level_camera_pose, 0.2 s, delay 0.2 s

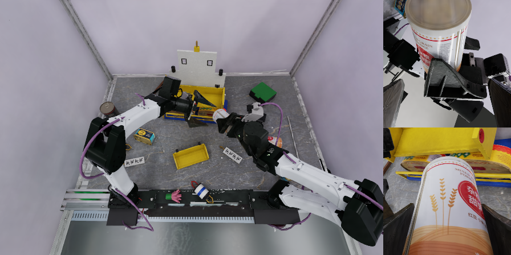R 122 659 396, -31 24 92, 85 50 15, 64. L 48 630 409, 92 40 -1, 34 -76 55, 84. Camera 857, -3 87 49, 100 3 0
R530665349469524592585550515064 L512657352592540499534424555084

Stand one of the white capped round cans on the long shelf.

R530665349469523592585551515024 L512657350592539494535425556084
